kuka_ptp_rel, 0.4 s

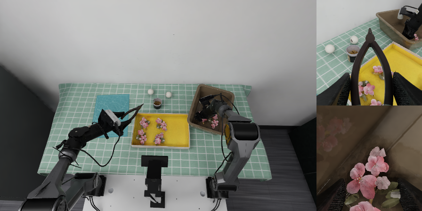R joints 1 109 -60 12 32 -33, 379 -272 26, 23 11 -97, 39 -92 -1, 60. L joints 3 60 -28 -86 48 103, 261 142 232, 61 -69 -39, -73 -68 7, 49. Camera -91 -25 926, 52 2 -86, 2 -100 -1

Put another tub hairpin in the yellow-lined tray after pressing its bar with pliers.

R: PTP_REL {A1 0.33, A2 -5.71, A3 -5.19, A4 -0.79, A5 11.02, A6 3.38}
R: GRIP(45.8)
L: GRIP(30.3)
